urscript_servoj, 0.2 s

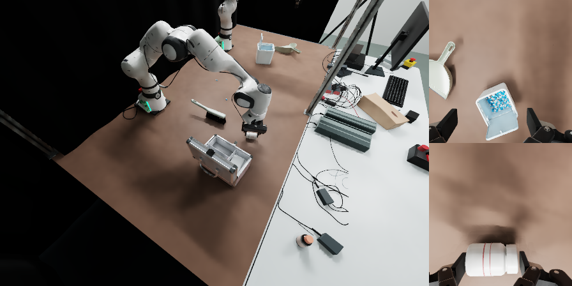R joints 8 49 -2 -83 2 132 75, 717 -435 29, 0 0 -100, -93 -36 0, 72. L joints 5 6 -10 -84 3 91 -4, 589 499 461, 1 3 -100, -1 -100 -3, 90. Camera 860 -1142 870, -30 51 -81, 86 51 1
servoj([0.1427, 0.8556, -0.0314, -1.4445, 0.0417, 2.2980, 1.3160]) # right
rq_move(51) # right
servoj([0.0828, 0.1010, -0.1738, -1.4708, 0.0513, 1.5849, -0.0769]) # left
rq_move(0) # left

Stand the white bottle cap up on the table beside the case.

rq_move(12) # right
